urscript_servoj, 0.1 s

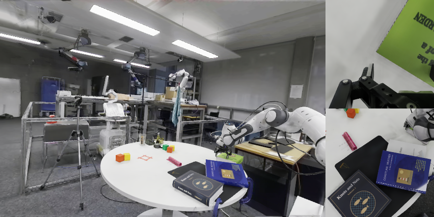R joints -41 62 16 -71 -32 146 -139, 706 -408 47, 22 -23 -95, -79 -62 -3, 87. Camera 68 939 549, 73 -67 -7, -67 -74 8
servoj([-0.7087, 1.0762, 0.2754, -1.2446, -0.5575, 2.5427, -2.4250])
rq_move(1)

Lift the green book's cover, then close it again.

servoj([-0.7082, 1.0852, 0.2822, -1.2283, -0.5562, 2.5262, -2.4287])
rq_move(0)
